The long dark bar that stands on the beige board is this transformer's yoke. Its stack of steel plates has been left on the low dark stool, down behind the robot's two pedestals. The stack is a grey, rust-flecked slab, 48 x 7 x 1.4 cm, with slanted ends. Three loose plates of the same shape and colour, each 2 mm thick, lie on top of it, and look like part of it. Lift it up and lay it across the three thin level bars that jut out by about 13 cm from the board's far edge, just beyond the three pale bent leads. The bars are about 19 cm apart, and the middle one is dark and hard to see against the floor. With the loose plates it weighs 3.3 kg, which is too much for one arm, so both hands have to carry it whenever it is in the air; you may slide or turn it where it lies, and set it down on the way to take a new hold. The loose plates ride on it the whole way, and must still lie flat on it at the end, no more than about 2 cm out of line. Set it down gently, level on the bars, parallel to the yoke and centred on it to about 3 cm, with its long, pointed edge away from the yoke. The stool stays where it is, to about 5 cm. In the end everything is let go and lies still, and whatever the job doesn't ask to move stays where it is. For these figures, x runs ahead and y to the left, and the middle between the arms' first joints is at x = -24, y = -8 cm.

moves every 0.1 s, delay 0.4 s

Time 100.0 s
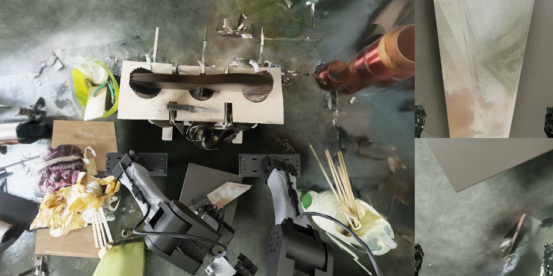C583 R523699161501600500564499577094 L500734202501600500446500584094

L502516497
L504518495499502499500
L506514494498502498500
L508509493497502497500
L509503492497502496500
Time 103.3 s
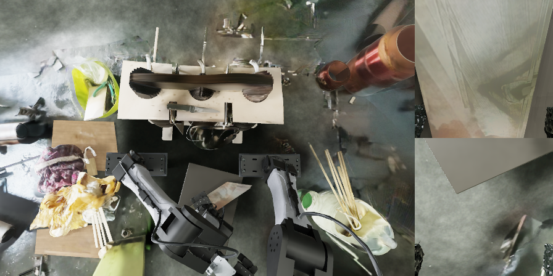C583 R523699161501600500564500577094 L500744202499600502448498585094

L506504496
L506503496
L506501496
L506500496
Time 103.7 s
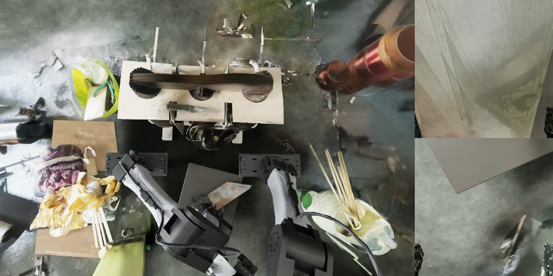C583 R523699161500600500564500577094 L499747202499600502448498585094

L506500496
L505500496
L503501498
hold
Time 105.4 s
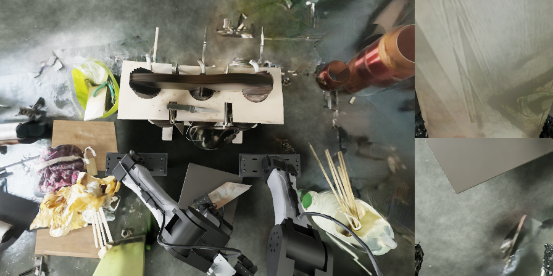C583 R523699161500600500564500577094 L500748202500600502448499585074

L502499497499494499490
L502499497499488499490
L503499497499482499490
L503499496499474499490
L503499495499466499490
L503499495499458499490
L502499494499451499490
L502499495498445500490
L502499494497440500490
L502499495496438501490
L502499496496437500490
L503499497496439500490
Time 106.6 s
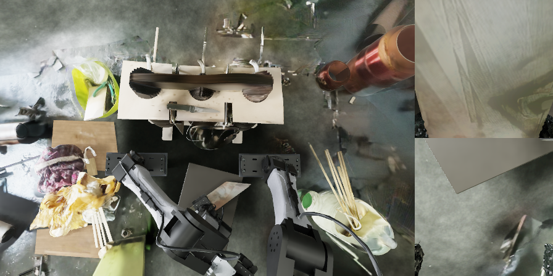C583 R523699161500600500564500577094 L500748201502600504441498581074

L503499498496441500490
L504499498496447500490
L504499499497453500490
L504499499497459500490
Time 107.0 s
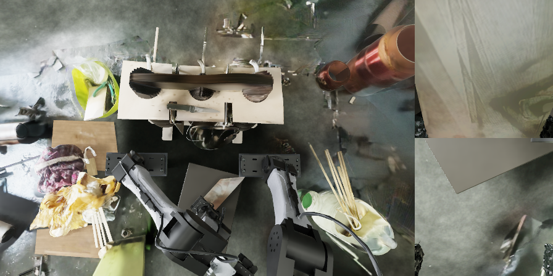C583 R523699161500600500564500577094 L500748200502600505424499565075

L504499499496462500490
L504499499496464500490
L504499499496466500490
L505499499496466500490
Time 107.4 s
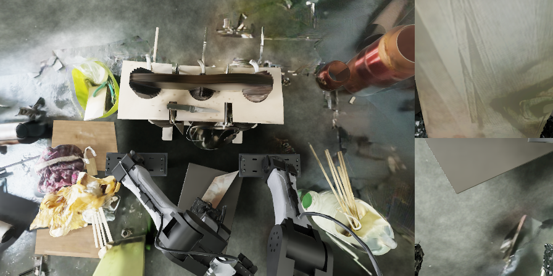C583 R523699161500600500564500577094 L500748200502600505414499551075

L504499499497466501490
L504499499497466501490
L504499499496466500490
L504499499496466500490
L504499499496466500490
L504499499497466501490
L503499499497461501490
L504499498496456500490
L504499498496449500490
L503499498496443500490
L503499497497440500490
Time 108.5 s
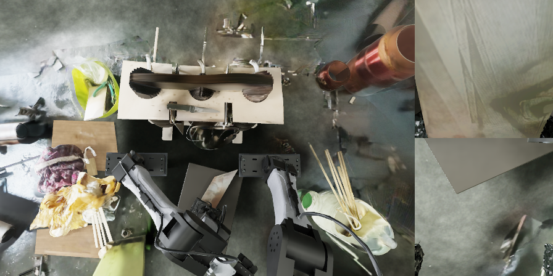C583 R523699161500600500564500577094 L500748200502600505412499548075

L503499497497438500490
L503499497497438500490
L504499498497438499490
L504499498497438499490
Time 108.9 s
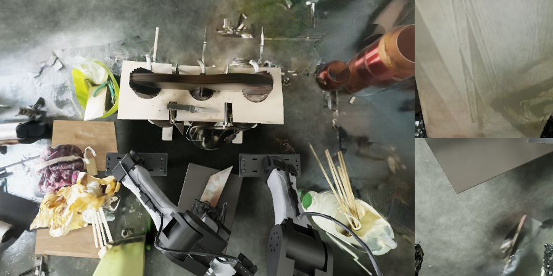C583 R523699161500600500564500577094 L500748200501600505406499533076

L500500500500500500490
L500500500500500500490
hold
hold
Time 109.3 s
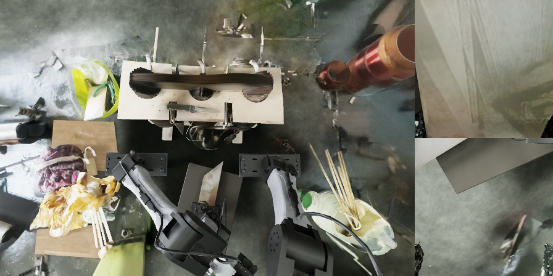C583 R523699161500600500564500577094 L500748200500600505401500513076

L501498500499493500490
L501496500499486500490
L501495500499479500490
L501493500498472500490
L501493500498467499490
L500492500498463499490
L500493500497458499490
L501493500497455499490
L503492500498455499490
L504492500498454499490
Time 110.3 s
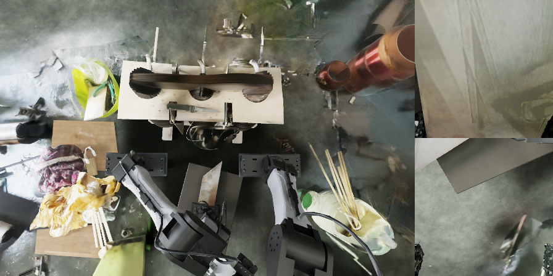C583 R523699161500600500564500577094 L500748200500600505401500510076

L505493500498455499490
L505493500498455499490
L506493501499456499490
L506493501499456499490
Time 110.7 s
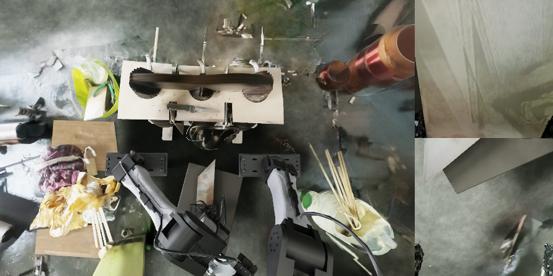C583 R523699161500600500564500577094 L499748200500600504400500495076

L506492501499456499490
L506492501499456499490
L506493502499456498490
L506492502499456498490
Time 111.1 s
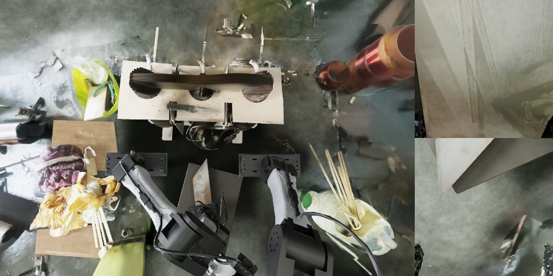C583 R523699161500600500564500577094 L499748200499600504402500478076

L506493502499455498490
L507493502499455499490
L507492502499455499490
L506493503500455499490
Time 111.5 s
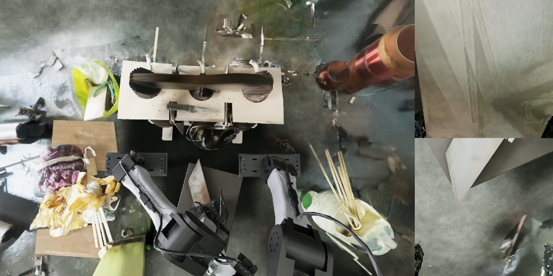C583 R523699161500600500564500577094 L499748200499600504407500463076

L507492503500455499490
L507493503500455499490
L507493503500456499490
L507493503500457499490
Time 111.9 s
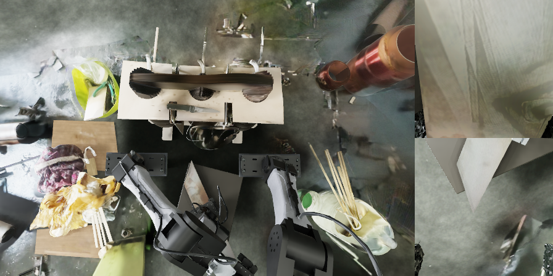C583 R523699161500600500564500577094 L499748200498600503414500449077

L507494503500462499490
L506495504500466499490
L506496504500476499490
L506498504500484499490
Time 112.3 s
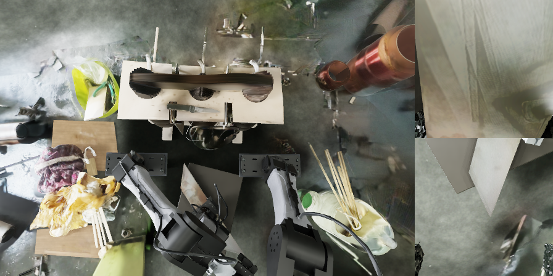C583 R523699161500600500564500577094 L499748200498600503424500435077

L506498504500489499490
L506499504500494499490
L506499504500494499490
L507499504500493499490
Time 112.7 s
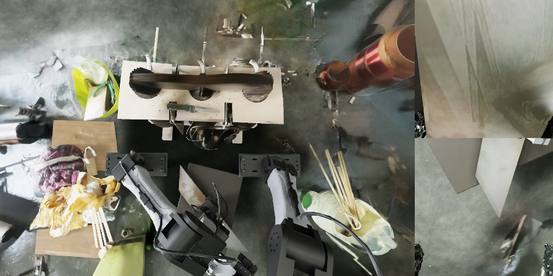C583 R523699161500600500564500577094 L499748200498600503428500430077

L507499504500493499490
L506499504500493499490
L507499503500493499490
L507499504500493499490
L506499503500493499490
L506499503500494499490
L506499503500494499490
L506499503500494499490
L506499502499494499490
L506499502499494499490
L506499502500494499490
L505499503500494499490
L505499503500494499490
L506499503500494499490
L505499502499494499490
L505499502499499499517
L504499502500505499517
L502499502500509499514
L497498498501516499500
R500502500 L497495498501516499500
R500505500 L496491499501515499500
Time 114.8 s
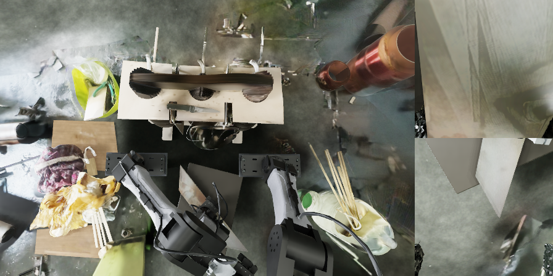C583 R523699161500600500564500577094 L500748201498600502430500429086

R500512500500501499500 L494486501501513499500
R501519501 L492481502501512499500
R501530503501503499500 L489476506500511499500
R501538504501503498500 L490472507499510498500
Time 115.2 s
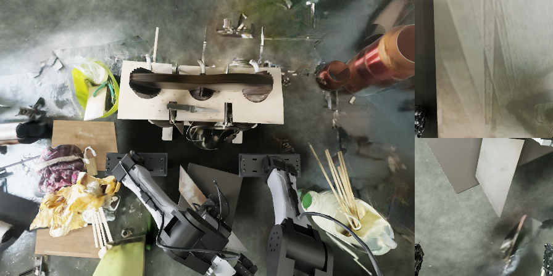C583 R523699161500600500564500577094 L501748201498600501428499431093

R500543505501505498500 L485475513498510498500
R498545504500506498500 L482479516497510498500
R496547505499508498500 L478484519497511498500
R494548507498509497500 L478487519496511497500
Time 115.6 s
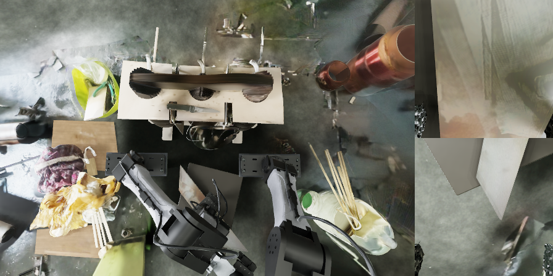C583 R523703161500600500564500577094 L498745204496600502427499432093

R493548510498510497500 L482490515495511496500
R492546511498510497500 L485493512494511496500
R493543511497510497500 L491495506494511495500
R493540512497510497500 L494496501494512496500
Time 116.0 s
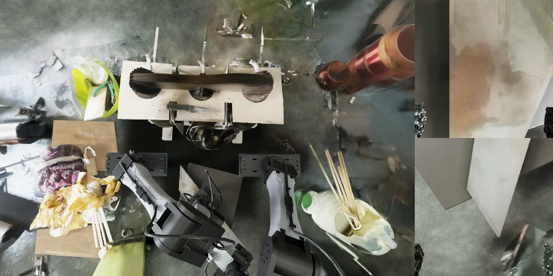C583 R523717164501600502566498575094 L491741213495600503428498431093

R494535511497509497500 L496496496494512496500
R494531510498509497500 L496496494495512498500
R497523507498507497500 L494496494496511499500
R499517505498506497500 L493496494497511500500
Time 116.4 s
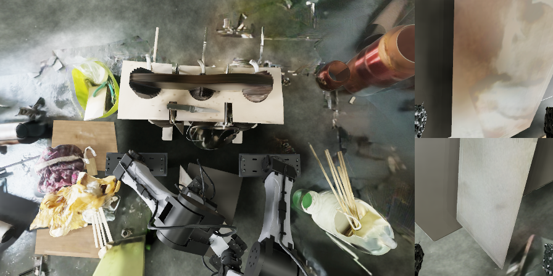C583 R520731169502600503571496570094 L486741221497600501428499431093

R501511504499505497500 L491497495498510501500
R502508503499504497500 L490497496498510502500
R503506504500504497500 L489497496498510502500
R503506505500504497500 L491497496499509501500
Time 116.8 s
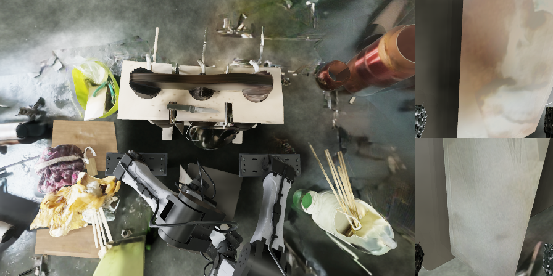C583 R518739172503600501575497566094 L487741221501600498427499432093

R504506506501504497500 L495497496499507500500
R504506506501503496500 L500497495499505499500
R503505505501503497500 L503497495499503499500
R502503503 L504497497
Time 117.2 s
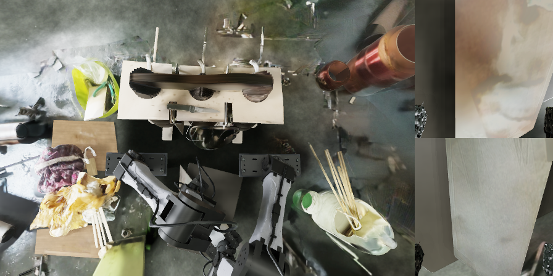C583 R517740172503600500576498566094 L485741221499600498424498435093

R502501501 L503498498
hold
hold
hold
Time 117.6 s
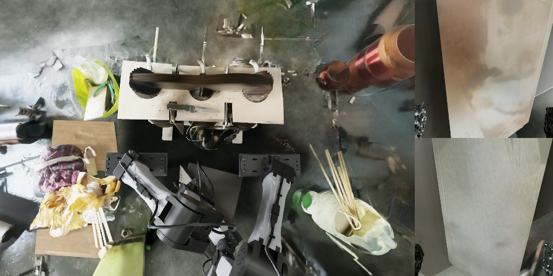C583 R518741173505600500577496564094 L485740220499600497422497438093

R501502500 L500500498
R502504500 L501501496
R503505498499500499500 L501502494500500501500
R503504496 L503503492
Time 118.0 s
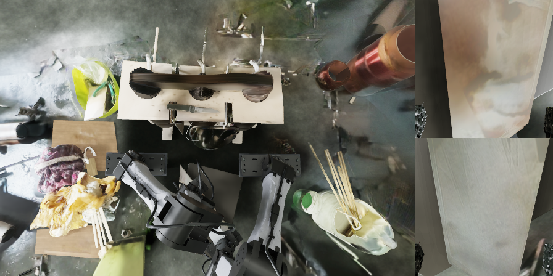C583 R518741173506600500578496563094 L485740220499600496421497439093

R502503494 L504505492500500501500
R501504493 L502507494
R501505494 L498509499501498502500
R500506493 L495511502502498503500
R498505491 L493514504502497503500
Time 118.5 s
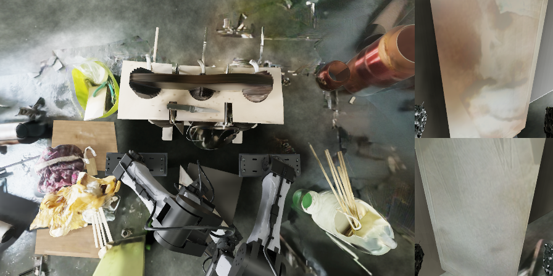C583 R519743174507600500578494562094 L487740217501600495419498441093

R497505490497499501500 L493516504502497503500
R497505488496499501500 L494516504502497503500
R496505487496499501500 L497515503501497502500
R496505487496499501500 L499515501501497501500
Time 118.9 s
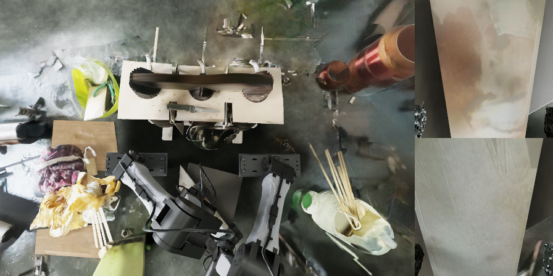C583 R520745175508600501578493562094 L488740215502600495419498442093

R496505488497499501500 L499515501501497501500
R497504489497499502500 L498515502501497501500
R497503489497499502500 L498514502501497501500
R497502490497499502500 L497512502501497501500
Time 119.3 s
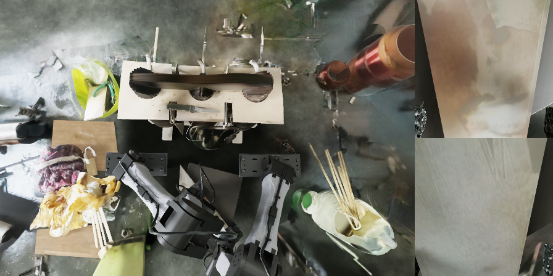C583 R520747175508600501578493562094 L487743216500600496419497442093

R497501491497499502500 L498511503501497501500
R497500491 L498510503501497501500
R497500491 L498509503501497501500
R497500491 L497509503501497501500
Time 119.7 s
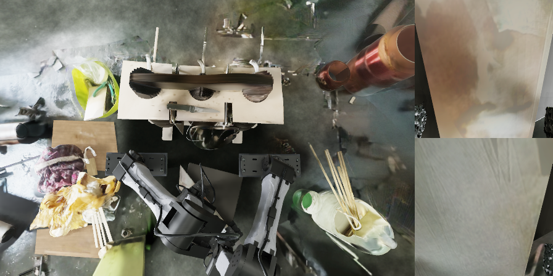C583 R520749175508600501578493562094 L487745216500600496419497442093

R497500491 L497509503501497501500
R497500491 L497507503
R496500492 L499504502
R496500492
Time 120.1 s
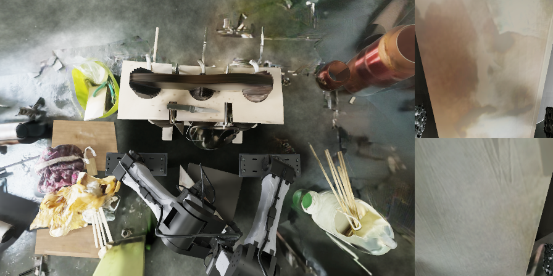C583 R520749175508600501578493562094 L487745216500600496419497442093

R497500492
R497500493
R499499497
R502499502
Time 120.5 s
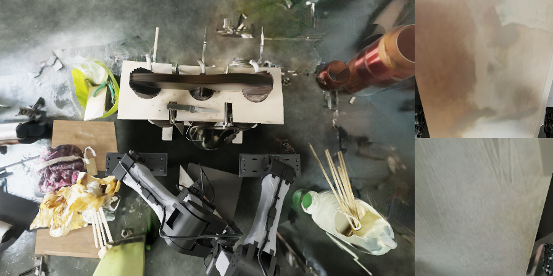C583 R520749175508600500578493562094 L486747216499600497420497440093

R503499505503500499500
R503499505503500498500
R503499505503500498500
R503500505
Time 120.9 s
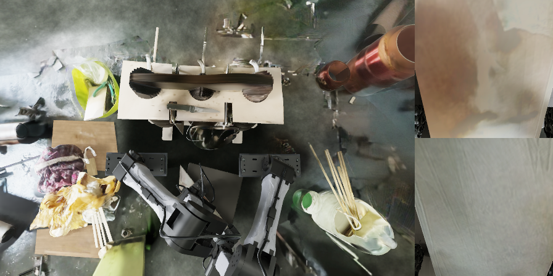C583 R518749172506600496578498562094 L486747216499600496420497440093

R503500506
R502500504
R501500503
hold
hold
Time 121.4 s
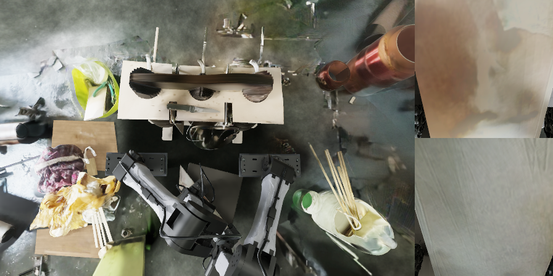C583 R519749172507600497578496562094 L486747216499600496420497440093

hold
hold
R500500499499500501461 L499500501500500500461
R500500499499500501461 L500500501500500500461
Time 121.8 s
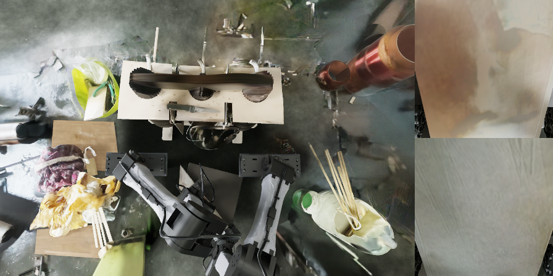C583 R519749173507600499578495562094 L486747216499600496420497440093

R500500499499500501480 L500500501500500500480
R500500500499499500482 L500500500500500500481
R500500500499499500482 L499500500500501500481
R500500500499499500482
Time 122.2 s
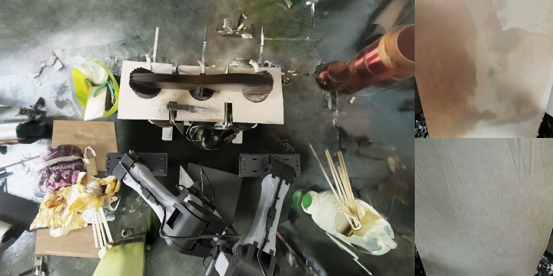C583 R519749173508600499578495562075 L486747216499600496420497440074

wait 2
R500496500 L500496500
R500493500 L500492500
R500485500 L501485500
R500478500 L502478499
R499467499 L502467500
R499456499 L502457500
R499443496 L505445500
R499433490497503499490 L508439496497504498490
R500424488495504499490 L510434494496505498490
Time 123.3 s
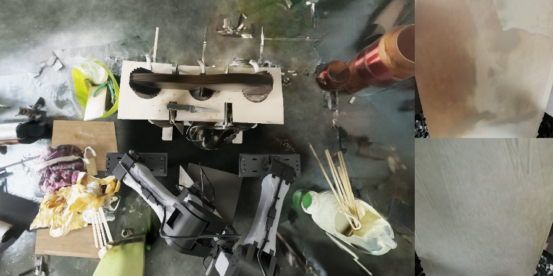C583 R519749174507600499578495562075 L486747217499600497421497439074

R501419489495505499490 L511431496495506498490
R503416494495505498490 L511428501496507498490
R504415498496505498490 L512426506496507498490
R505416502496505498490 L513428509496507498490
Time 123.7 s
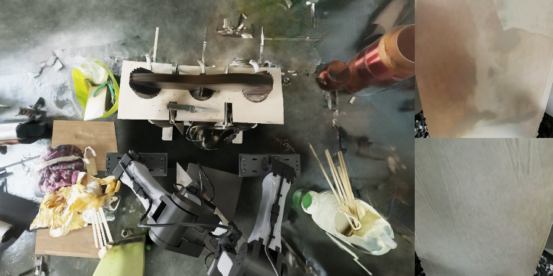C583 R520740179506600504576493565075 L485735220498600501423499436074

R505418504496504499490 L512430511496506499490
R504420507496504499490 L511431513497506499490
R503420508495504499490 L511431515497506500490
R502419510495504500490 L509430517497506501490
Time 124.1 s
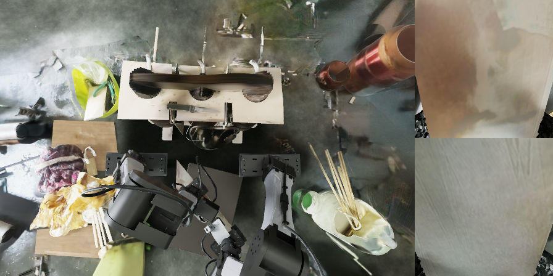C583 R521722180506600503578493563075 L487718222498600500422498438074

R501418513495504500490 L508429519497506501490
R500418517495503500490 L506428521498505501490
R499418520496501500490 L503428523498504501490
R497419525496500500490 L498428526498503501490
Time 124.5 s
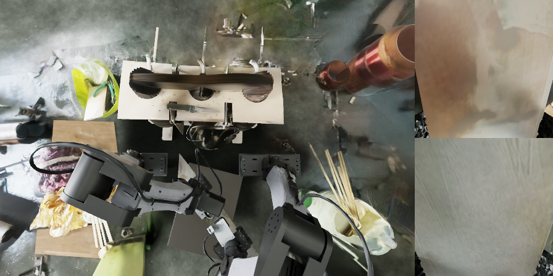C583 R523706184507600503580493560075 L491702228499600499420499441074

R495420527497499500490 L495427527
R492420530497497500490 L490427528
R493434521497496500490 L490441518497498500490
R493434524497494500490 L486442518497496500490
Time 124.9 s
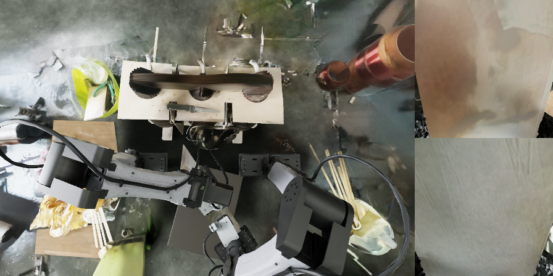C583 R524690189507600501583494556075 L494687235499600499416498445074

R491434528497492500490 L483441521497495500490
R489428536497492500490 L479435527497494499490
R488426543497489500490 L473433532497492499490
R488429546497487500490 L470435532497490498490
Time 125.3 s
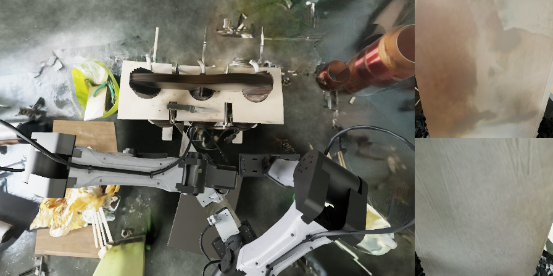C583 R521677196507600501585494552075 L493674243498600499414498449074

R488436545497487500490 L470441530497489498490
R489442543497487501490 L470446528497489499490
R494451535498487501490 L475455520497489498490
R496458533498487501490 L478461518497489498490
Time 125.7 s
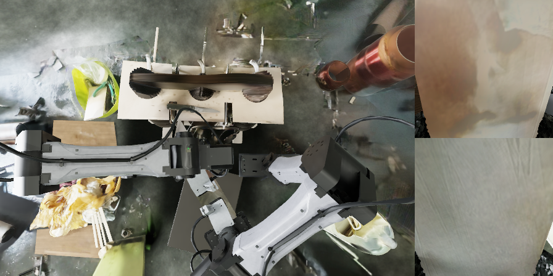C583 R516665206508600500586493551075 L489662253497600499413497450074

R498464530498487501490 L480466515498489497490
R498467528498487501490 L480468514498489498490
R502469521499487502490 L484470507498489497490
R503473518499487502490 L486474504498489497490
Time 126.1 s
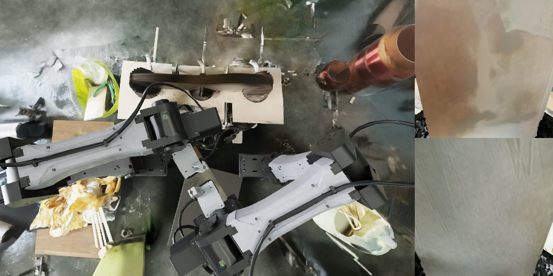C583 R510655217508600498585494553075 L482653264496600498415496448074

R504476516499488502490 L488477502498489497490
R504478516499489502490 L488478502498490497490
R504479514499489502490 L489479501498490497490
R505480512499489502490 L490479499498491497490
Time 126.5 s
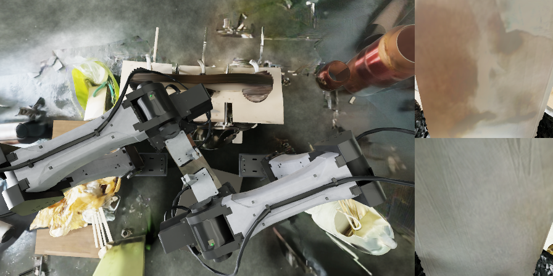C583 R507653224509600498584494554075 L478651271496600498416495447074

R505482510499490502490 L492482498498491497490
R506484509499490502490 L493484497498491497490
R506486509499490502490 L493486497498491497490
R507486507500491502490 L494486495498492497490
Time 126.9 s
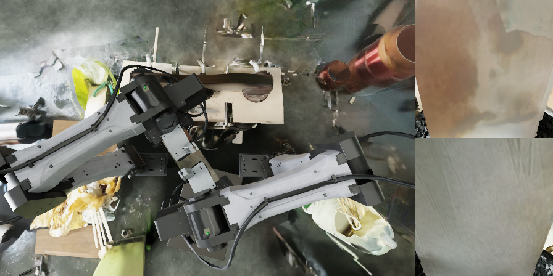C583 R506652228509600497583494556075 L476651274496600497417495445074

R507486505500491502490 L496486494498492497490
R508486504500492502490 L497486493498492497490
R508486504500492502490 L497485493498492497490
R508486504500492502490 L497485493498492497490
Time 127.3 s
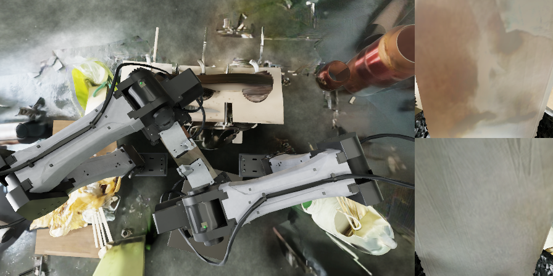C583 R505652230509600497582494557075 L475651275496600497417495444074

R508486504500492502490 L497485493498492497490
R508486504500492502490 L497486493499493497490
R507487503500493502490 L498486494499494497490
R504490503500496501490 L499487496500496497490
R501493501 L500490499
R499495499 L501493499
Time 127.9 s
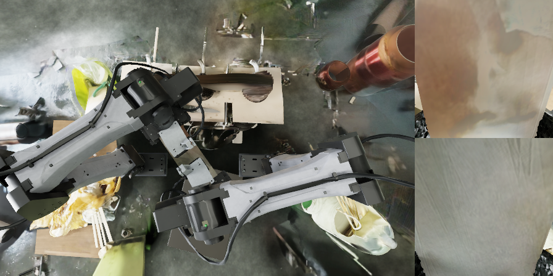C583 R506651230508600497580495560075 L474651275496600495419494441074

R497497498 L501496499
R497498497 L502498499500503499490
R497499497 L502499500500503499490
R497500497 L503500500500503498490
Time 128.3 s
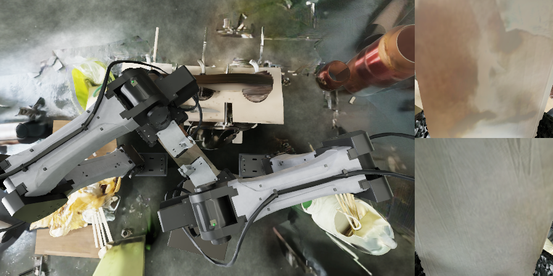C583 R508650232508600499576495564075 L473648274497600495423495437074

R497500497 L503500500501503498490
R497500498 L503500500501503499490
R497500498 L503500500501503499490
R497500498 L502500501501503499490
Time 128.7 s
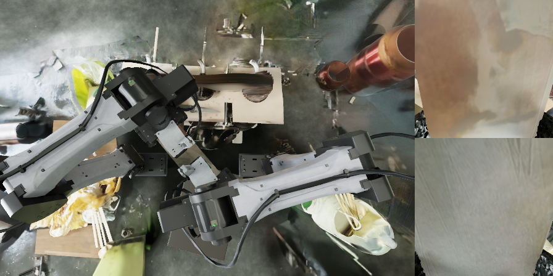C583 R508649232508600499576495565075 L473648274497600495423495436074

R497500498 L502500501
R497501498
R497501499
R498501499
R498501499
R498501499
R498501499
R498501500
